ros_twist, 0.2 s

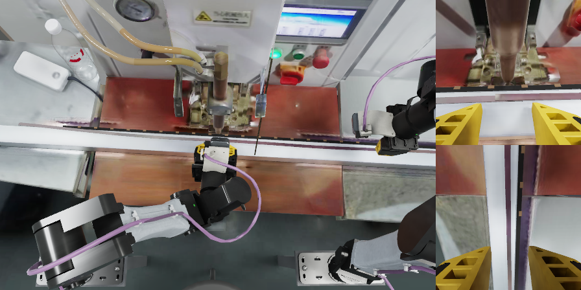R 284 -388 124, 0 14 -99, 100 -5 -1, 31. L 284 -13 61, 93 -8 -37, -8 -100 1, 46. Camera 37 -8 877, 30 -1 -95, 0 -100 1

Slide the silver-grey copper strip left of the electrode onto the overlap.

right_twist: {linear: {x: 0.000, y: 0.003, z: 0.004}, angular: {x: 0.01, y: 0.02, z: 0.00}}
right_gripper: {position: 0.033}
left_twist: {linear: {x: 0.000, y: -0.003, z: 0.000}, angular: {x: 0.00, y: 0.00, z: 0.00}}
left_gripper: {position: 0.046}
